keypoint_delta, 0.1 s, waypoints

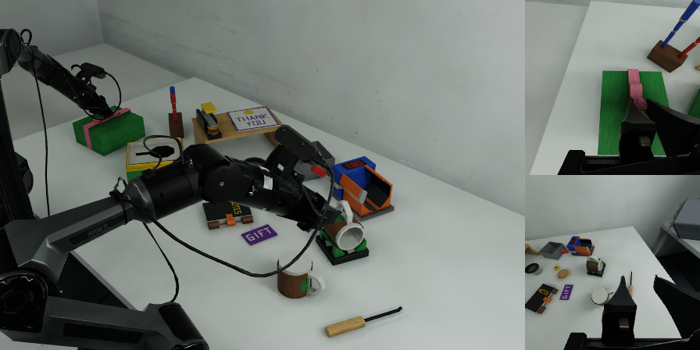R 86 473 643, 70 57 43, 53 0 -85, 48. L -450 648 1339, 41 77 49, 78 -1 -63, 22. Camera 738, 0 54 84, 100 1 0

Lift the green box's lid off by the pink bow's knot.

R525502523489513501491519487 L500500500513500489487500511
